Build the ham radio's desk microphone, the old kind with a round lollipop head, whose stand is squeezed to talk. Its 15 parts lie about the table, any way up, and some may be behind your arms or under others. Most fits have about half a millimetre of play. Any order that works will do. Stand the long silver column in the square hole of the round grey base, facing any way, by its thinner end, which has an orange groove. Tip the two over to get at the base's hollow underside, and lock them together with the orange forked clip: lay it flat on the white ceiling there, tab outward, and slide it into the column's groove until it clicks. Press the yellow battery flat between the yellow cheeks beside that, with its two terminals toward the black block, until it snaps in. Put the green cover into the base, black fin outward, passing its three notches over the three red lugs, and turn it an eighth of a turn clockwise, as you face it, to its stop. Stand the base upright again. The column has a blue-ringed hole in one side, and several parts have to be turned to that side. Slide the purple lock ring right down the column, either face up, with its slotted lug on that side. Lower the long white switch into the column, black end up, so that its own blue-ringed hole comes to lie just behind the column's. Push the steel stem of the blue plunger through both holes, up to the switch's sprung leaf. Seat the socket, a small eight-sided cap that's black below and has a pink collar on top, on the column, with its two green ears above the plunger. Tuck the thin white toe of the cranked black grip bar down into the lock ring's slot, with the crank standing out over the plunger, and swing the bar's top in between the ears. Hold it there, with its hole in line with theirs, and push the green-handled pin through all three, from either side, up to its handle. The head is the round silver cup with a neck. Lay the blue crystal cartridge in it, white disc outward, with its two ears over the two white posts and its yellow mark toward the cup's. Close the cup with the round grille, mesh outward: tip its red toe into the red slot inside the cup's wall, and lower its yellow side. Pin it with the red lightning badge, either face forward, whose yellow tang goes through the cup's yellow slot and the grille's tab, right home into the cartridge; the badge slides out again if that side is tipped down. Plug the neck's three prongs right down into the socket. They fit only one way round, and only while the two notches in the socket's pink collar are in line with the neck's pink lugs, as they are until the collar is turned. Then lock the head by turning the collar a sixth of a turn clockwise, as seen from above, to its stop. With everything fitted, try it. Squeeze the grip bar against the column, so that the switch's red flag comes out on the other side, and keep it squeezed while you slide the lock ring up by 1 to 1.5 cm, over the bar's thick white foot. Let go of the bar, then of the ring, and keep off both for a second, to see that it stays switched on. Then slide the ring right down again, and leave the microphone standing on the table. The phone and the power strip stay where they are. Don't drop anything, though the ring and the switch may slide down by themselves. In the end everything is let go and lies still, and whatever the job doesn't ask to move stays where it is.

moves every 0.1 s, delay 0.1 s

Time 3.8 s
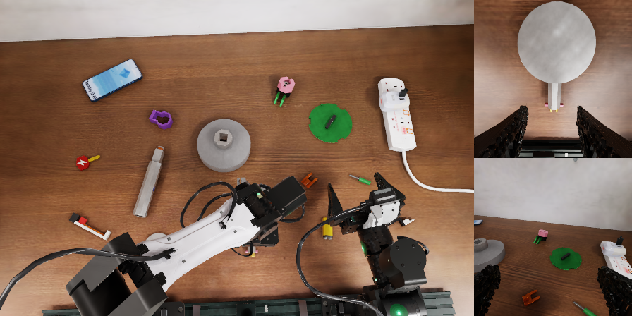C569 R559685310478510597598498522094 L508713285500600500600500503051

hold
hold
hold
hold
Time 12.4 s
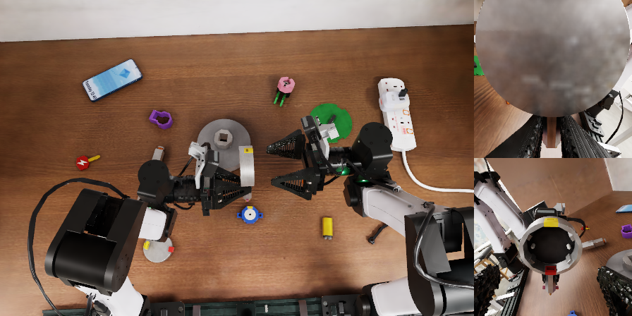C569 R516677314400501495496550586094 L508688306600499505504449414018

hold
R491500500
R483500499
R484501501
R486501504498503500500
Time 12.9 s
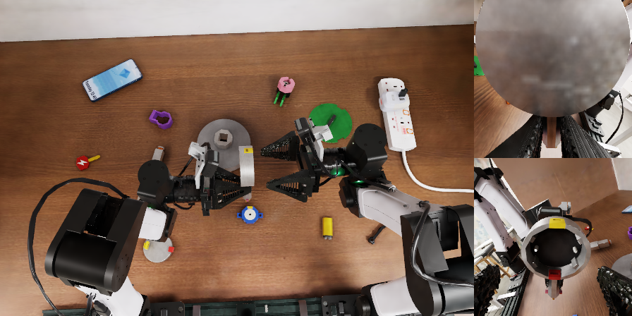C569 R512676312400500491492549587094 L508688306600499505504449414018

R487500506498504500500
R487500506498504500500
R492500506499504500500
R493500506499504500500
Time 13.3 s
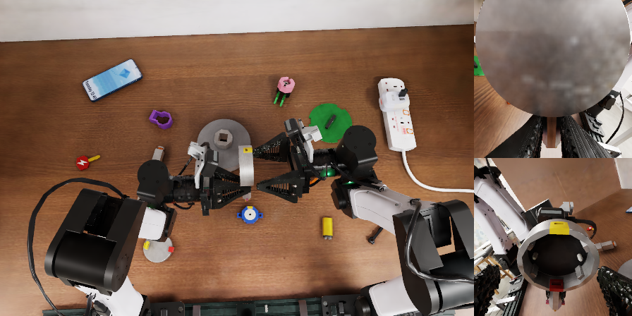C569 R508676312400500492493550586094 L507688307600499506504449414018

R491501505499503500500 L501501498
R490501504 L501501499
R492501503 L502501498
R490500501 L503500496
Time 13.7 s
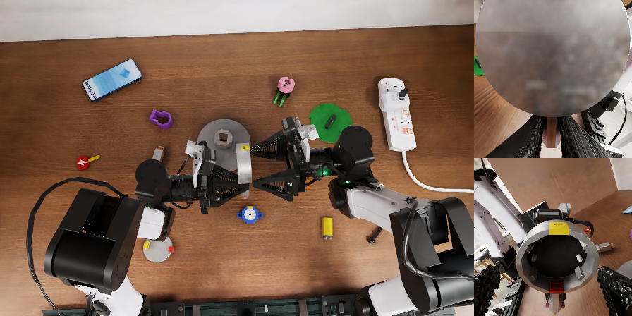C569 R507677313400500494495550586094 L506688308600499508506449414018

R488500499 L503500495
R489499499 L503500494501503500490
R490500498 L503500493501504500490
R493500498 L503500494500504500490
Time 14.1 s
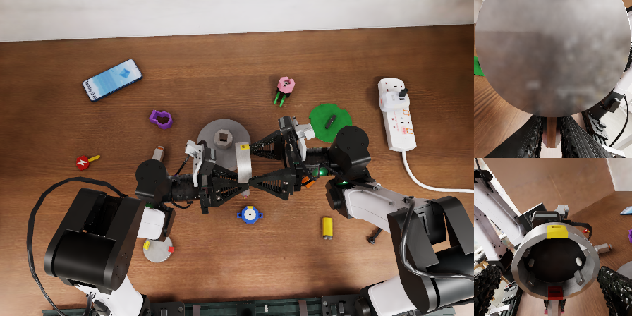C569 R504677314400500495495551586094 L507688308600499507506449414018

R499501502
R500500502 L498500504
R500500502 L498500504
R500500502 L498500504
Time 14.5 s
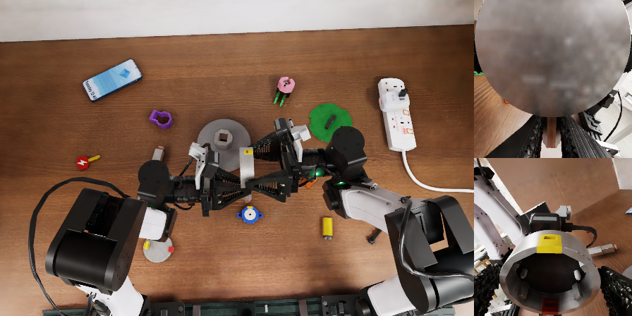C569 R503677313400500493494551586094 L508688306600499503503449414018

R500500502 L498500504
L499500503
L499500503
L500500503
L500500502
L500500502
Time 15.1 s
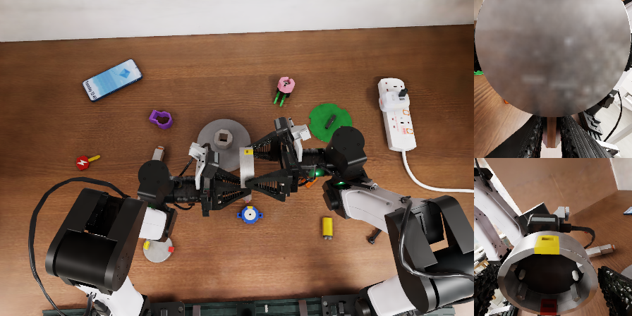C569 R503677313400500494495551586094 L508688306600499503503449414018

hold
R500500500500500500473
R500500500500500500473
R500500499500500500487
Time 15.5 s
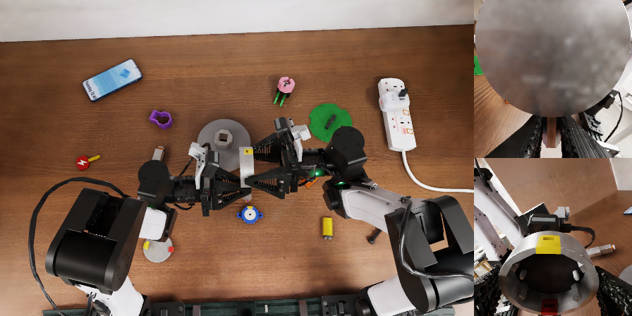C569 R503677313400500494495551586080 L508688306600499504503449414018

R500500500500500500487
R500500500500500500487
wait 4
L500500500500500500514
L500500500500500500514
L494503497498500500511
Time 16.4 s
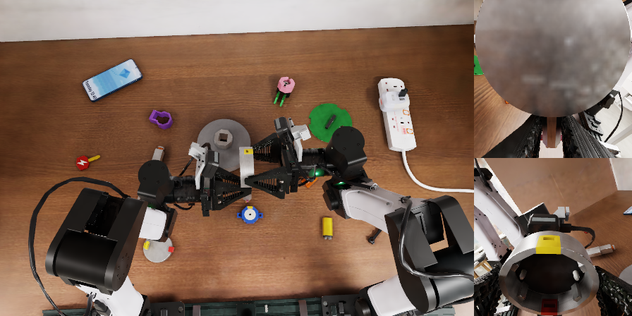C569 R503677313400500494495551586080 L508688306600499504503449414025

L489506493497500501500
L482506493496500501500
L480506490496502501500
L481502489498503500500
